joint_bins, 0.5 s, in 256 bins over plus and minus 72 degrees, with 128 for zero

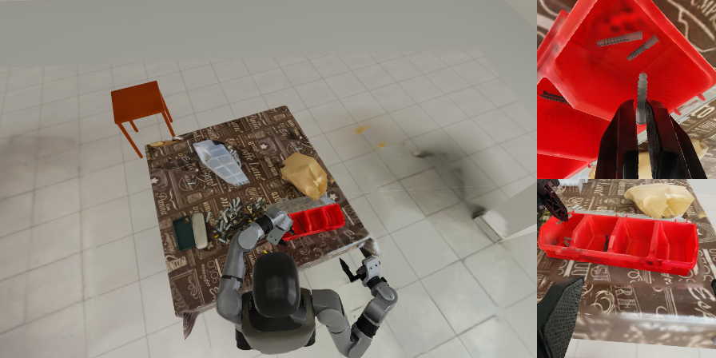R joints 23 -20 -68 -36 30 43 73, 166 -281 156, 89 37 -29, 37 -93 -4, 82. L joints -107 6 -90 50 50 -61 -37, 333 -53 74, 33 -7 -94, 59 79 15, 5. Camera -95 29 1126, 53 -3 -85, -6 -100 0

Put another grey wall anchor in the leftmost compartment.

128 128 128 128 128 128 128 255 136 117 119 144 140 135 144 57
